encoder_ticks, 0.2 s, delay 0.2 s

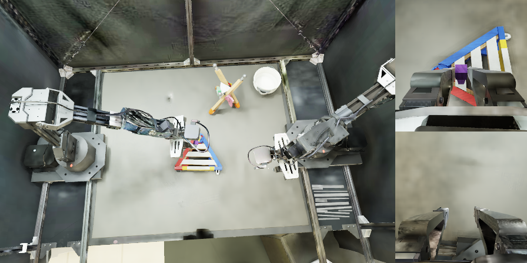R joints 29 -29 51 -6 60 28, -94 -275 126, -2 17 -99, 100 9 0, 33. L joints 2 7 32 -15 13 27, 13 5 90, -4 -63 -77, -99 13 -6, 15. Camera -283 1 1022, 34 -1 -94, -5 -100 -1
2383,1721,2623,1979,2733,2365,33,2070,2125,2415,1873,2198,2355,15

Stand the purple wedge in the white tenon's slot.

2383,1721,2623,1979,2733,2365,34,1981,2208,2359,1825,2033,2342,0
